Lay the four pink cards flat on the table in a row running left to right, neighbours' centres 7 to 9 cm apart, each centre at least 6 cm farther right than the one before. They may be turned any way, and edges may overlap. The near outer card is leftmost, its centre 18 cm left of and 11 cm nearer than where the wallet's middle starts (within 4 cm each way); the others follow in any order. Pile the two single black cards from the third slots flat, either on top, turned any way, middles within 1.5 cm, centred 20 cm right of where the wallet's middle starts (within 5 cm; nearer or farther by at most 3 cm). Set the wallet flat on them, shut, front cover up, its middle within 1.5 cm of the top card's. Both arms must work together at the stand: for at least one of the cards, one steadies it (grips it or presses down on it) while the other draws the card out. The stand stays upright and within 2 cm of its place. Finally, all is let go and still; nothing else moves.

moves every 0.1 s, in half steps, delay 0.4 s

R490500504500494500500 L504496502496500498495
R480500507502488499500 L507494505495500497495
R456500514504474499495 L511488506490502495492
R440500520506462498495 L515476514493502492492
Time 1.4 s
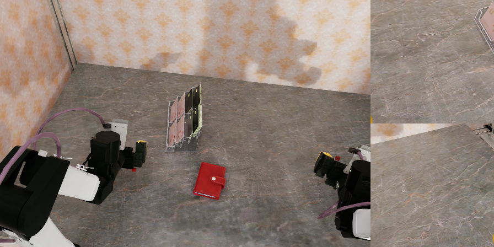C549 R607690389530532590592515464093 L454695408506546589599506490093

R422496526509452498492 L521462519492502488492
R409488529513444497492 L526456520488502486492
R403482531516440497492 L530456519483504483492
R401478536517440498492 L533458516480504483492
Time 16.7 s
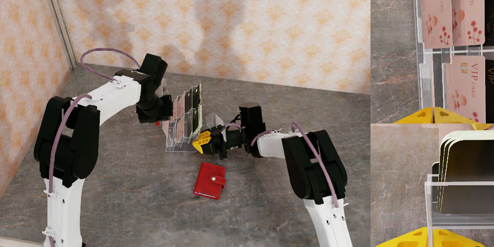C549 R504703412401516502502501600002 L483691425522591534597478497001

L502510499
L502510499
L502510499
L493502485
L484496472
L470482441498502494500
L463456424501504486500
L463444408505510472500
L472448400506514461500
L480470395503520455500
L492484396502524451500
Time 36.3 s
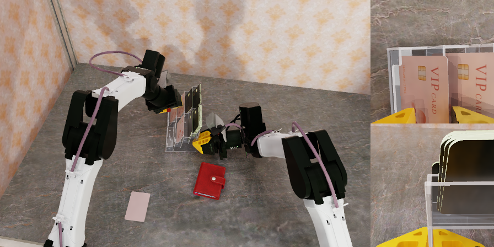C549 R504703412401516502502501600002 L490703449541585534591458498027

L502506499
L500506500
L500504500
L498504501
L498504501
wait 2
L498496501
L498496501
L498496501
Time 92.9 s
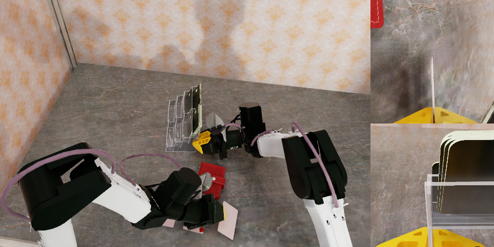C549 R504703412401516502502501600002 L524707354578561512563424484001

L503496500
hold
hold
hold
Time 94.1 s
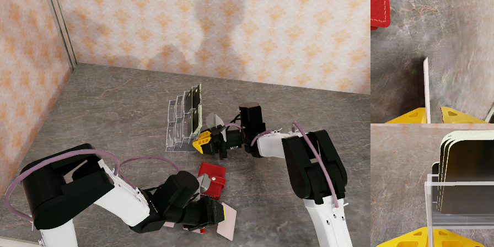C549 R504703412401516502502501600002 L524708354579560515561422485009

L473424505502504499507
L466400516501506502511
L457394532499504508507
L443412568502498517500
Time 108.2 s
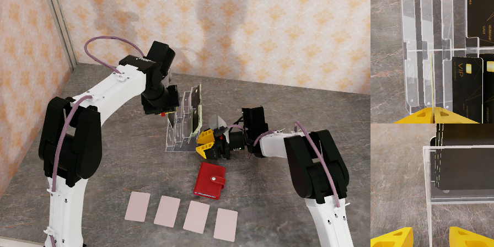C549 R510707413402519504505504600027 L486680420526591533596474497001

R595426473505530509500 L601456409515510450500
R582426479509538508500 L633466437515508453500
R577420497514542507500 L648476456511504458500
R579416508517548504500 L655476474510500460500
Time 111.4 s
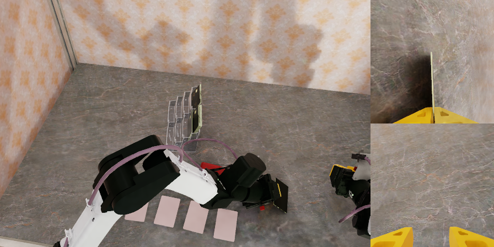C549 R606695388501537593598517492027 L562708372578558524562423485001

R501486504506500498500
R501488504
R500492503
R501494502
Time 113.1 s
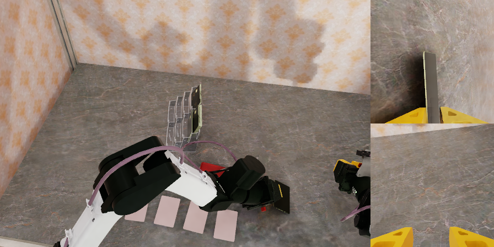C549 R608690388503532595598516491027 L561710371577559524563424486012

L430356526504502502507
L391388533502500509500
L366428537499498517500
L347470535497498524500
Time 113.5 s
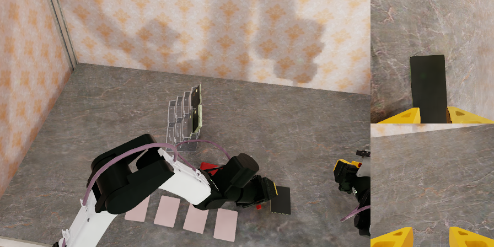C549 R608690388503532595598516491027 L557704373577558526562423487023

L346486530495500528500
L348480526495502525500
L352468525496504522500
L352466522497504521500
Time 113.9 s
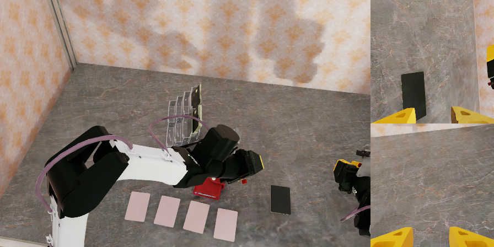C549 R608690388503532595598516491027 L539688382574559531565425489027

L351470518497506521500
L362476527496506522500
L374480538493506522500
L423480570493508519500
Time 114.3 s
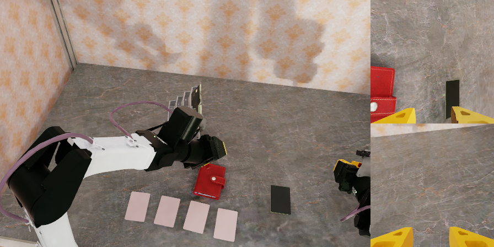C549 R608690388503532595598516491027 L516685391565567535573432494027

L469472601496510514500
L506490617496512511500
L515508614494510511500
L522524577492508509500
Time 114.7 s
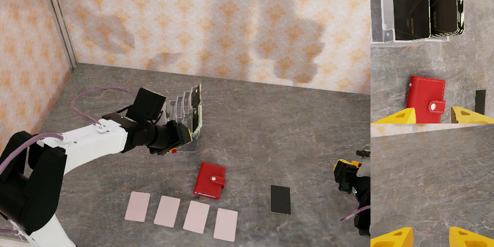C549 R608690388503532595598516491027 L495682401556574537580440500027

L529532546494506505500
L522530510494506505500
L517520501497504503500
L517504501
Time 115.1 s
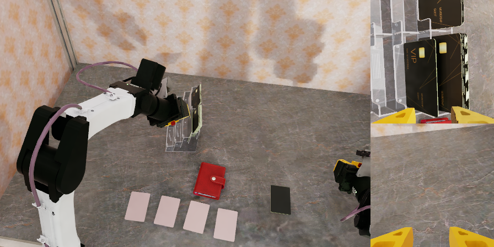C549 R608690388503532595598516491027 L498684423553577536583444498027

L515494502
L511494506
L508494506
L507496505
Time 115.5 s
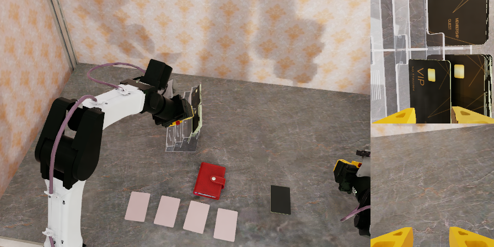C549 R608690388503532595598516491027 L500690424551580532584446499027

L507494505
L507494505
L505494503
L505494503
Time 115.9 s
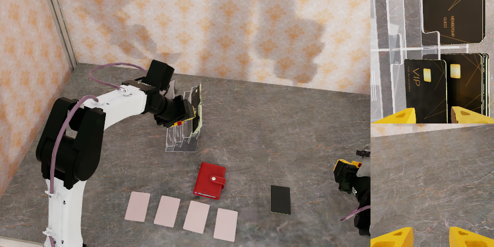C549 R608690388503532595598516491027 L500690424552579533584446498027

L505494503
L504492505
L504492505
L502492506
L501492504
L501494502
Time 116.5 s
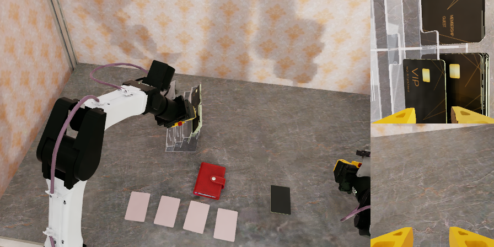C549 R608690388503532595598516491027 L501691424552579532584446498027

hold
hold
hold
hold
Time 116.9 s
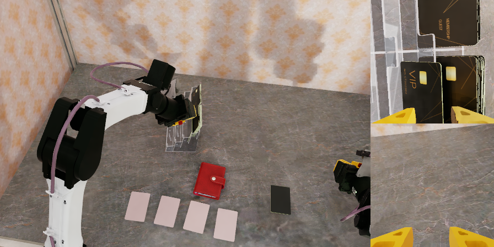C549 R608691388503532595598516491027 L501690425552579533584446498027

L503506500
L503512500
L504518502
L504516502
L500522500
L499524498
L499524498
L496526495
L493526492
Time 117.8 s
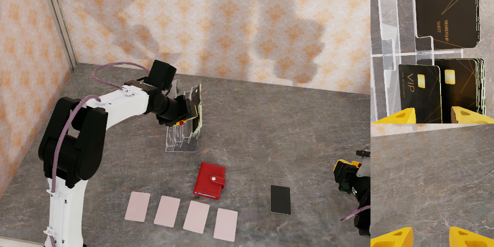C549 R608691388503532595598516491027 L502691425552578534584446497027

L494526490494500502500
L494526490494500502500
L494526490494500502500
L494524490494500502500
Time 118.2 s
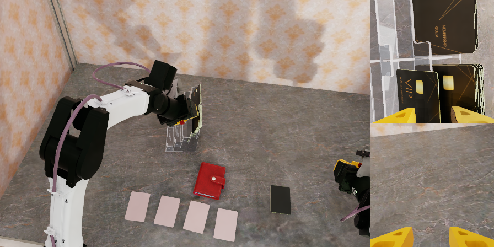C549 R608691388503532595598516491027 L503691426553578535583445496027

L494522490494500502500
L495516494
L496508495
L497504497
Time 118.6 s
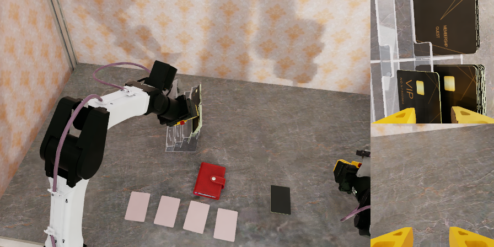C549 R608691388503532595598516491027 L502692426552578534584445496027

hold
hold
hold
hold
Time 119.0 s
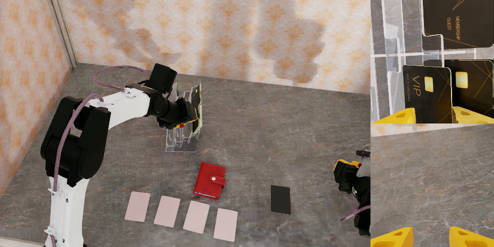C549 R608691388503532595598516491027 L502694425552579533584446497027

hold
L496496501
L490494501
L486494499
L482494497
L480492499
L480486501502500509495
L481478503503500516495
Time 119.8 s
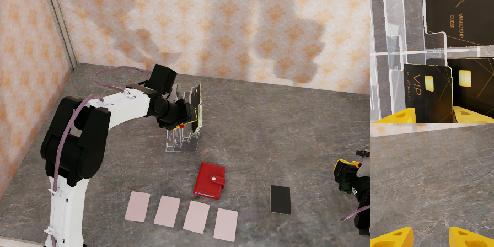C549 R608691388503532595598516491027 L502694425552579533584446498027

L483478502503500531492
L486474502503500543493
L490478504504500550492
L493498492499500557493
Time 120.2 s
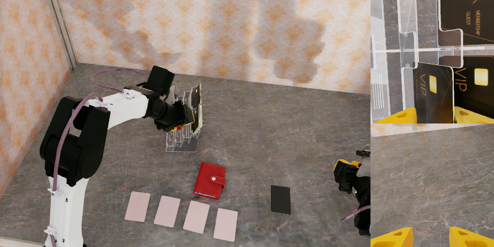C549 R608690388503532595598516491027 L499696424549581532586448499023

L485514486494500545495
L477516486492498533500
L471508488493498522500
L478498496496498514500
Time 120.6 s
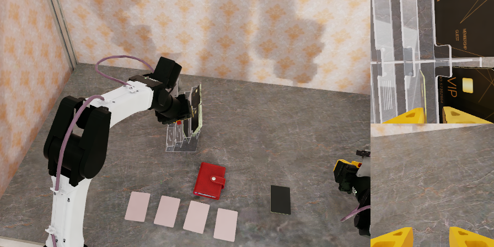C549 R608690388503532595598516491027 L500691427535586536593463497012

L486492499498500510500
L487492501499500508500
L490492501500500506500
L493498498
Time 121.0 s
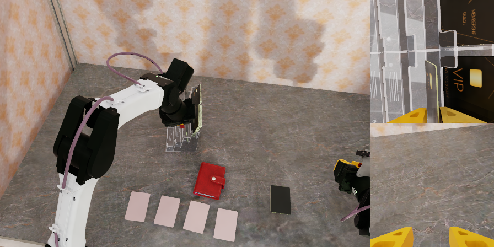C549 R608690388503532595598516491027 L499694424525591533596474498010

L496502498
hold
hold
hold
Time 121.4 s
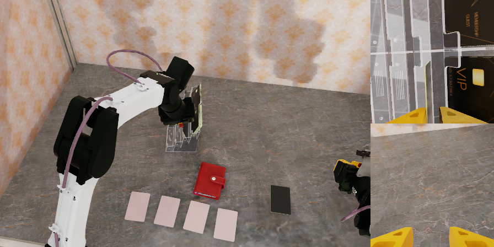C549 R608690388503532595598516491027 L498693424523592533597477498010

L500500503500500500495
L500500503500500500495
L501498502500500500495
L499500498
hold
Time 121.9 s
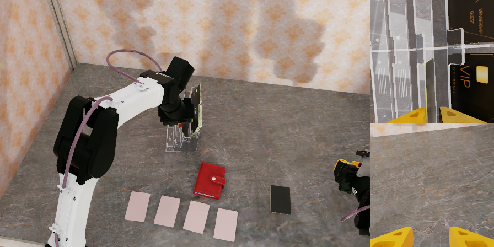C549 R608690388503532595598516491027 L498693424522592533597477498005

hold
L500500500500500500506
L497496500
L497490500
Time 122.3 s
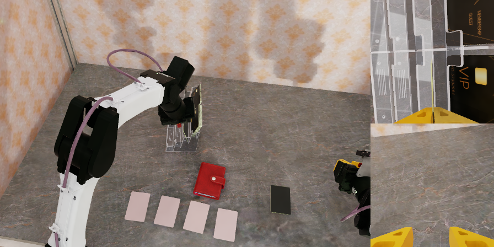C549 R608690388503532595598516491027 L498693425522592533597478497001

L494478500
L494466500
L490454501
L487444498
L488442495
L489442494
L492454491
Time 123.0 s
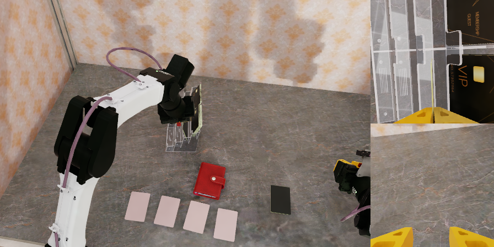C549 R608690388503532595598516491027 L497690425522592532598478498001

L493462492
L496470493
L499468496505500496500
L500466497506500495500
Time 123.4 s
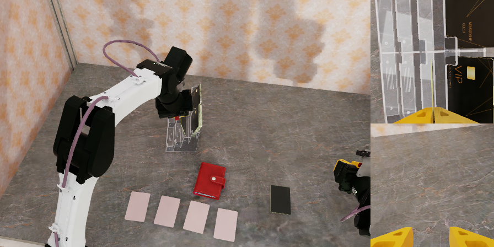C549 R608690388503532595598516491027 L496685425521593532598479498001

L500466500506500495500
L500468500506500495500
L500468500506500495500
L502474499505500496500
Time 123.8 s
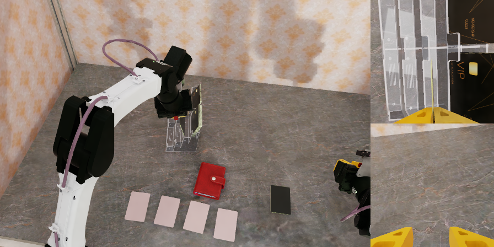C549 R608690388503532595598516491027 L495686424520593531598479498001

L502486499
hold
L500506500
L500506500
L502506499
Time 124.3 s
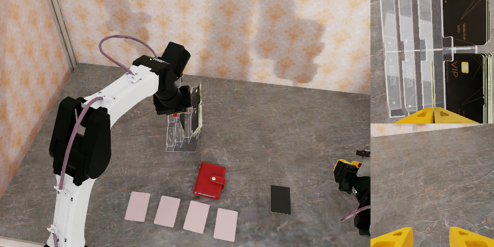C549 R608690388503532595598516491027 L495681424522592534597478498001

L502506499
L500506500
L500506500
L502506499
L500506500
L500506500
L493494485
L484482472
L471466433498502491500
L462452398496506483500
L473454383497512466500
L495462390499516453500
L536490398499518448500
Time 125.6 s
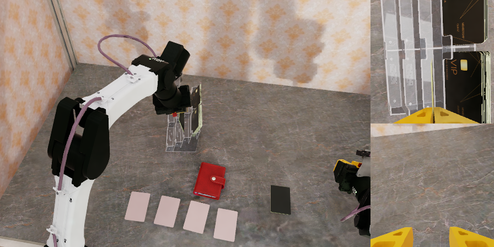C549 R608690388503532595598516491027 L494680421522592532598478498001

L569506406498520443500
L613512429501518449500
L648508445503516452500
L670504461504512456500
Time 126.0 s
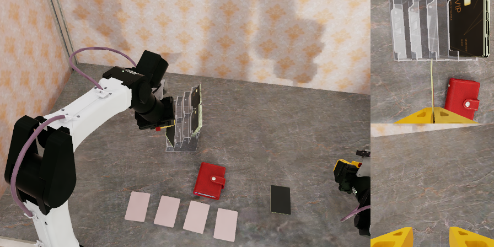C549 R608690388503532595598516491027 L487675401537589527593463495001

L669510469503506460500
L663524475500502466500
L658538474498500470500
L656538476498500473500
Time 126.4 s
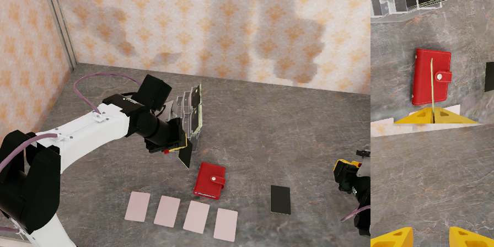C549 R608690388503532595598516491027 L504678388555581521583446488001

L656532478499498472500
L660522483502496469500
L665510486505496466500
L660518486505496466500
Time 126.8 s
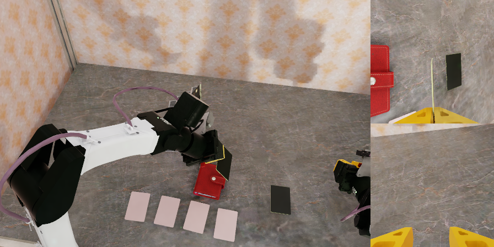C549 R608690388503532595598516491027 L527684381565574515576436485001

L650534486507496468500
L607554495505496475500
L569564503504494480500
L542550511506494482500
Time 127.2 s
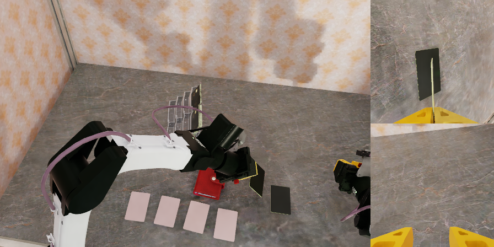C549 R608690388503532595598516491027 L549691375572568512569429485001

L530536511507494483500
L521530509507494486500
L512532505505496490500
L507536502503496495500
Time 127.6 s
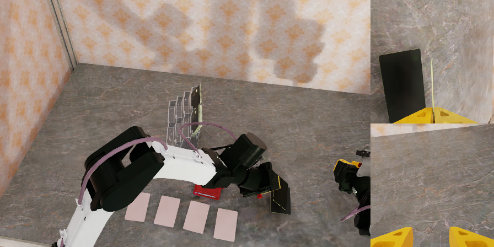C549 R608690388503532595598516491027 L561702373576564511565426485001

L506538500
L504534499
L503532497
L502530499
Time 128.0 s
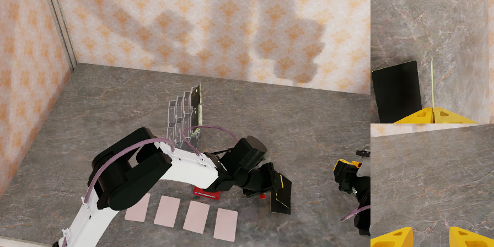C549 R608690388503532595598516491027 L563702374579560513562423484001

L502530499
L500526497
L503514497
L507496499
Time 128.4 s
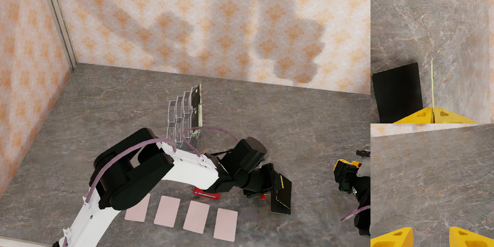C549 R608690388503532595598516491027 L563703374579560513561423484001

L509490498
L505494496
L503498497
hold
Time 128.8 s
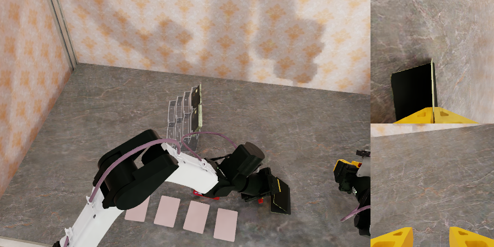C549 R608690388503532595598516491027 L563707375579560515562423485001

hold
hold
L498500501500500500514
L497500500500500500508
